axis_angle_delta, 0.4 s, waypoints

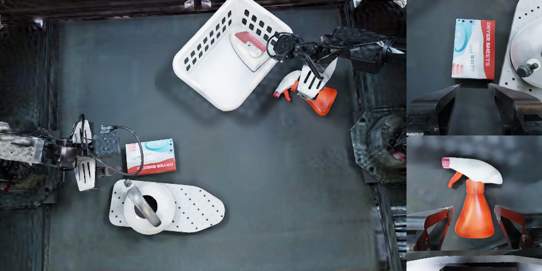R 159 -265 62, 0 0 -100, 84 -54 0, 58. L -3 225 70, 5 -50 -87, -99 -11 1, 39. Camera -170 14 927, 24 0 -97, -6 -100 -1

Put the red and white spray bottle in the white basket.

right position: 0.0 0.0 -0.1; rotation: 0.07 0.51 0.86 0.3; gripper: 5.9
left position: 0.2 0.7 -1.2; rotation: 0.94 -0.35 -0.02 2.4; gripper: 3.8
